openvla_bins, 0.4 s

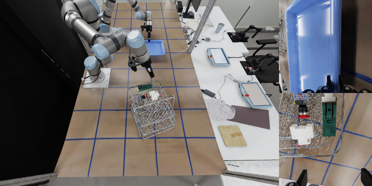R 77 -144 821, 33 37 87, -29 -83 47, 86. L 114 -624 1424, 1 99 10, 0 -10 100, 13. Camera 1005, -1 -49 -87

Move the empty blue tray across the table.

128 128 128 128 128 128 251 128 130 131 128 128 128 0
